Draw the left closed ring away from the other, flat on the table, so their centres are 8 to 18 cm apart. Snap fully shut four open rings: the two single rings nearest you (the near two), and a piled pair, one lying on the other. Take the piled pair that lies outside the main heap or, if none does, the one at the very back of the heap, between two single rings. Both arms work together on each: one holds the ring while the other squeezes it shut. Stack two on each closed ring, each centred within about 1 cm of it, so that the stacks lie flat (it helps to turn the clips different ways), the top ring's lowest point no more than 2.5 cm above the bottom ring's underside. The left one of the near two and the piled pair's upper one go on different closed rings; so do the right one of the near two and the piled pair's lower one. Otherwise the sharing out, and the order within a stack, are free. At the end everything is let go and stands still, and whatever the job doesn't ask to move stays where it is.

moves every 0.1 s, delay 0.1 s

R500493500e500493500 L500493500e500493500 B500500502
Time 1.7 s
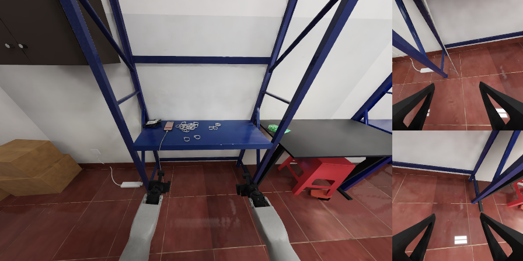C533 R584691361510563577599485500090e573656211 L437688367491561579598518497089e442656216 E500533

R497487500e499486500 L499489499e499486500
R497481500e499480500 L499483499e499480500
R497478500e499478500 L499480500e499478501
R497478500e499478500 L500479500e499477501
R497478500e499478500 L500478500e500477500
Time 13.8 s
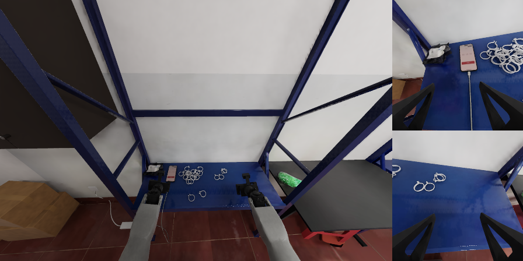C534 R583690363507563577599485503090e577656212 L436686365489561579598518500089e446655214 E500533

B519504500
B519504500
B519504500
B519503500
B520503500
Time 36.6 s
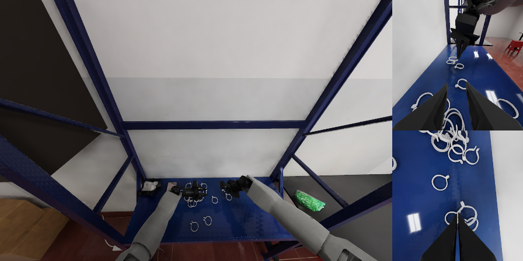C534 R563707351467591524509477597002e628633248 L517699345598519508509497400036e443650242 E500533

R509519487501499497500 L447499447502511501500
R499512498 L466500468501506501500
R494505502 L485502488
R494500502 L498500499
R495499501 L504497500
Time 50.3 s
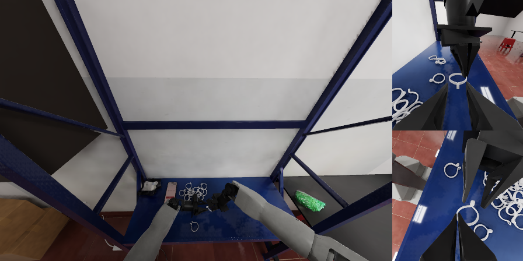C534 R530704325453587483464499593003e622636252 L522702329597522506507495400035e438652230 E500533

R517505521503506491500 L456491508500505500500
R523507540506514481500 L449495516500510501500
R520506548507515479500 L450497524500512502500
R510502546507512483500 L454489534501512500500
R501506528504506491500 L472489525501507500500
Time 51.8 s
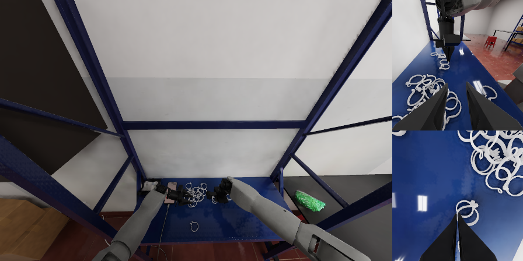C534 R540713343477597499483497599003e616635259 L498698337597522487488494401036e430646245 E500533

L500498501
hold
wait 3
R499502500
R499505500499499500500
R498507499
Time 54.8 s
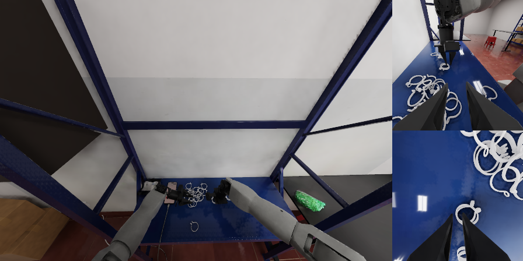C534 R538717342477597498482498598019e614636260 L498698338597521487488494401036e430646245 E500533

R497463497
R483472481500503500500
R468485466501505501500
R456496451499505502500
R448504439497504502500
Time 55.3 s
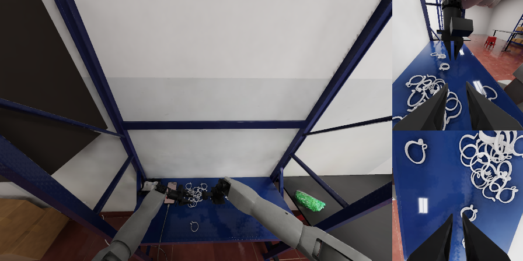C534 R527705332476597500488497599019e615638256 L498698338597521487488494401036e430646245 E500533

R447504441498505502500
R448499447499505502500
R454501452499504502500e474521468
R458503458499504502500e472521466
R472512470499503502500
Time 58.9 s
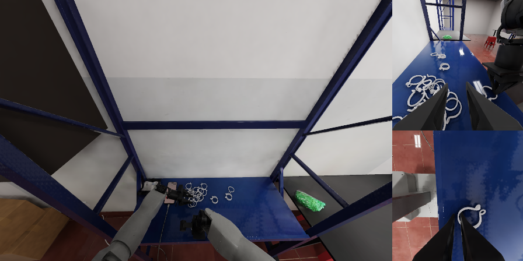C534 R501719302473596500496499600008e594653229 L498698338597521487488494401036e430646245 E500533

R500498501500500500495e497500497
R499499500500500501495
hold
hold
hold
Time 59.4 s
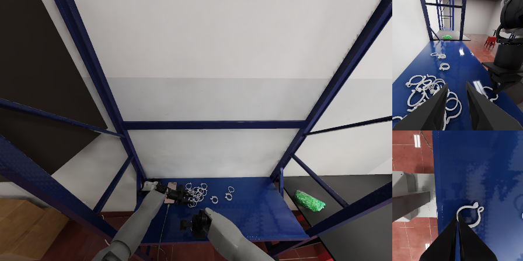C534 R501719303473596500496499600003e593654229 L498698338597521487488494401036e429646245 E500533

R500499500500500500506
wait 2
R500494500500500500509 L501499495501499500500
R500489500 L502500490501497500500
R502477502 L503500486501497500500
R504466505 L503505480500497500500
R518469518501492500500e511494512 L503504482500497501500
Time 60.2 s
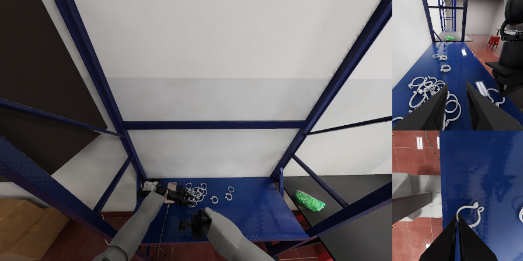C534 R500712301471596498495501600004e595653231 L499698335597521492493497400036e428647240 E500533

R529478530501483502500e516490522 L504503484501497501500
R539487540501479502500 L504501488501497500500
R545491542500477501500 L504501490501497500500
R546491545501477502500 L511504489
R545490545501477502500 L518505489
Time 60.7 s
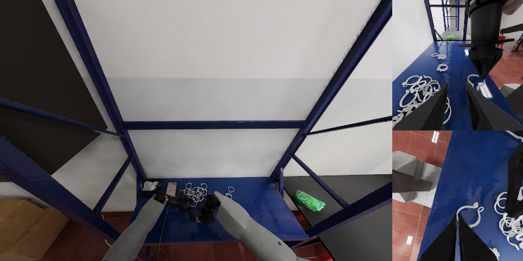C534 R515706316469594486458500591004e603648242 L501699330598522498498499400036e426648233 E500533

R529493529500487501500 L519503493
R513496515 L518502496
R501498501e507494506 L514500498
R497501495e506494505 L509500499
L504500499
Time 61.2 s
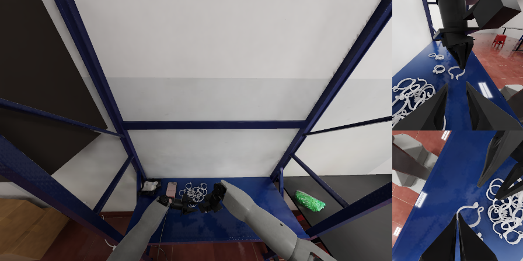C534 R520706321470593480447501585004e607644250 L506701328597522498498499400036e428649231 E500533

R506496507 L502499500
R503497504 L503499500
L503499500
R498500497 L502498500
R499500498
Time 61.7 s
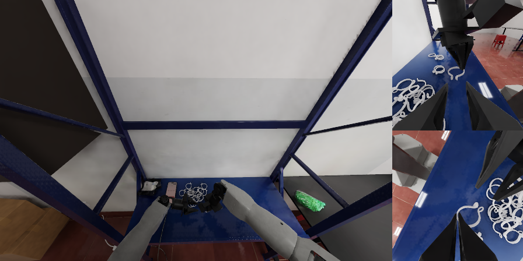C534 R522705323470594482448500585004e608643251 L507701328597522497498499400036e429649231 E500533

hold
hold
L505502499498500500500
L509504499497501501500
L511503499497501500500
L510502499
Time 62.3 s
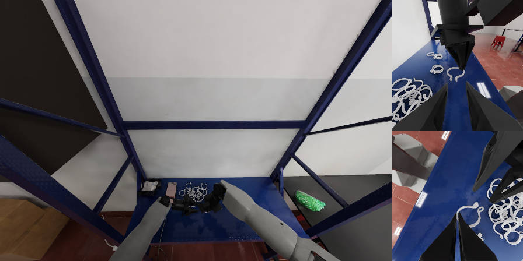C534 R522705323470594482448500585004e608643251 L510703326597523496497495400036e430650231 E500533

L508499501
L507500501
L507500501
L507501501
L505499500
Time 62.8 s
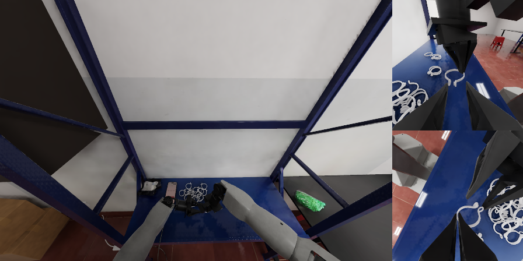C534 R522705323470594482448500585004e608643251 L513704327597522496497495400036e432650232 E500533

L502498501
L500498501
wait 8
L500498501500501501495
L500498502500501501495
L500498502500500500492
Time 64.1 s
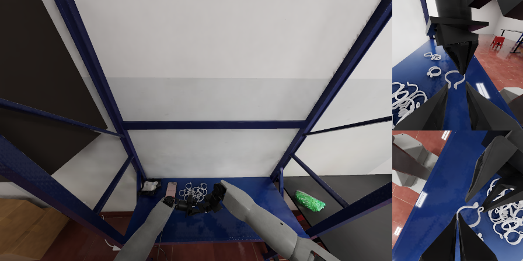C534 R522705323470594482448500585004e608643251 L514703327597523496497495400031e433651233 E500533

L500499501500500500492
L500500499499500500492
L500500499499500500492
L500500498499500500492
L500500498500500500492
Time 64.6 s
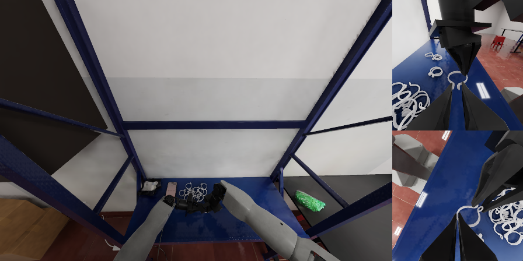C534 R522705323470594482448500585004e608643251 L513703328597523496497495400015e433650233 E500533

L500499499500501500494
L500499500500500500495
L500499500500500500495
L500499500500500500495
hold
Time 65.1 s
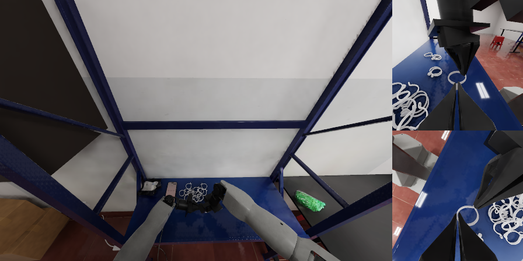C534 R522705323470594482448500586004e608643251 L513703328597523495496494400003e433650233 E500533

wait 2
L500499499500500500506
hold
L500499500500500500534
L500499501500500500533
L499498500500500500522
L497498500
R505500500 L485495503
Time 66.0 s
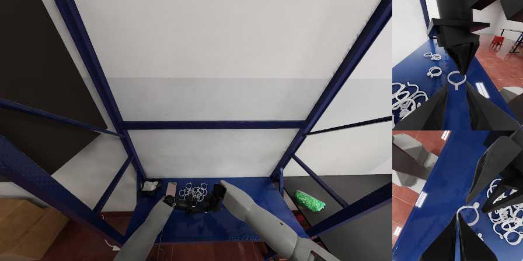C534 R522705323470594482448500586004e609642252 L514703327597523495496494400035e432650233 E500533

R510502500e511494502 L473491505
R519502512503489497500e512487516 L479489512503492500500
R528502526506477493500 L489490519506485500500
R530497540509473493500 L506492517506483500500
R528493545509474494500 L516496511505483500500
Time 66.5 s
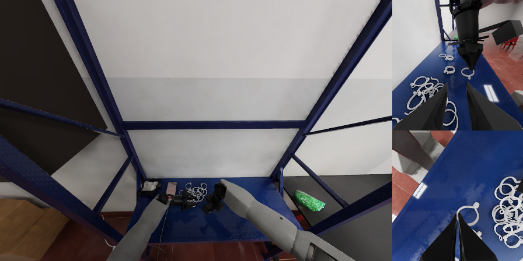C534 R530707329480596481428499569004e611638258 L506698337596523514514502401035e430650230 E500533

R528495540508474493500 L519493514506482499500
R527498535508473492500 L517490517507482498500
R521504527506481494500e503483521 L515489520507482499500
R515511520504489497500e500488515 L515490520507482499500
R510511511502496498500 L512493509504490499500
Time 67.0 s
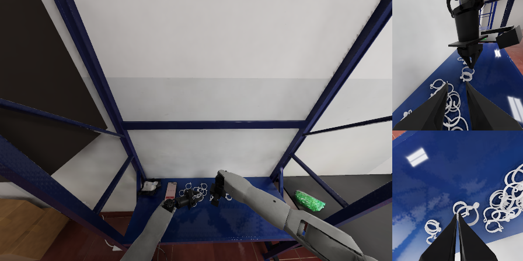C534 R540707345495599488407499538004e611631270 L513695347586519547545513412035e436653222 E500533

R506510503 L507497500501497499500
R500507499 L501499498
R499505498 L497499500
R498503499 L498499500
R498502498
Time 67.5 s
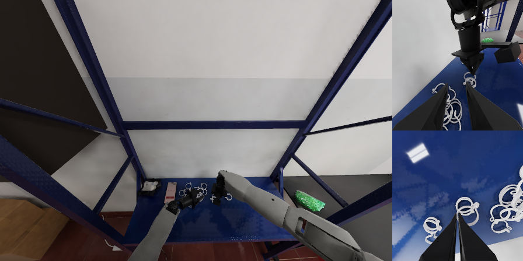C534 R542710347496599489407501538004e611630271 L516694347585516550548513413035e440654220 E500533

R498501498 L498500500
R498501498
R498501498
R498501498
hold
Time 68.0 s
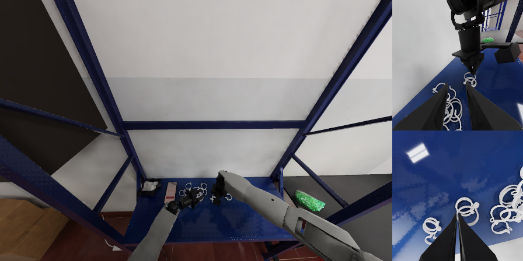C534 R542711346496599489407501537004e611630271 L516694347585517550548513413035e440654219 E500533

hold
hold
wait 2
R501502501500496500500
R502505501500493500500
R502506501500492500500
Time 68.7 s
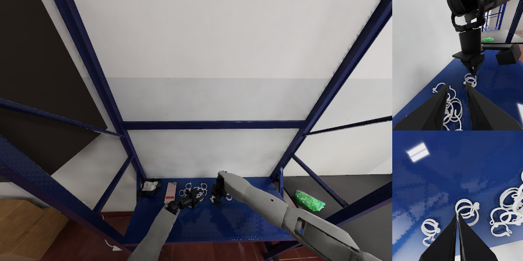C534 R542713345497599488405501532004e611630271 L516694347585517550548513413035e440654219 E500533

R500502502501495500500
R500500504
R499500504
R499501502
hold
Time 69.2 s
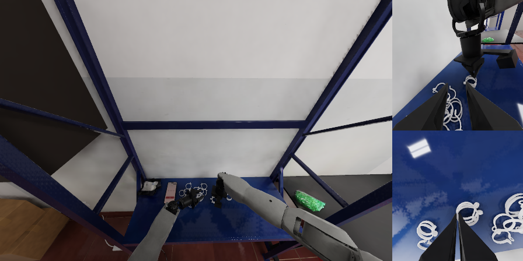C534 R542715346497599489404501528004e610630271 L516694347585517550548513413035e440654219 E500533

R500498501
R500497501
R500497501
R500498501
R501498501
R501498501
R501498501
hold
hold
R500500501
R500501502
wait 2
R498499500500500500516
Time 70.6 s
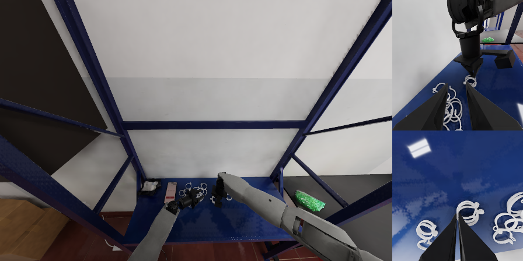C534 R543715346498599489404501528004e610630272 L516694347585517550548513413035e440654219 E500533

R498499500500500500516
R499499500500500500510
hold
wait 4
R500493500
R500487500
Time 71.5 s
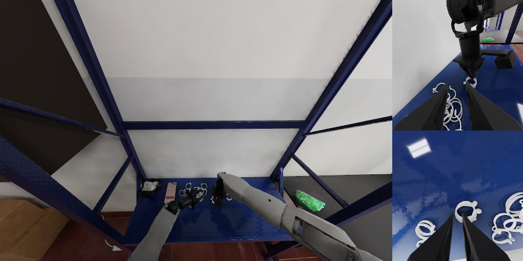C534 R542715346498599489404501528019e610630272 L516694347585517550548513413035e440654219 E500533

R504475501
R506465503500502501500
R533475517500514501500
R554490527500525501500
R571504530499531500500
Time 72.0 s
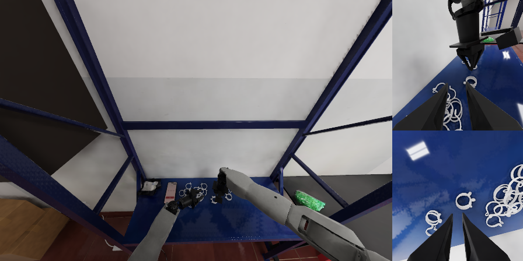C534 R548704352493599490409498542019e615627272 L515694347585517550548513413035e440654219 E500533

R574508528498531500500
R560512521498526500500
R548513517498522500500
R527519509499513500500
R509523502499504501500
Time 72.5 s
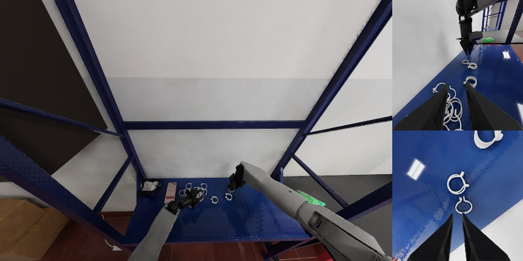C534 R577708364490599492433500574019e620625271 L516694347585517550548513413035e440654219 E500533

R497519497
R493513497
R496505499
R499502499
hold
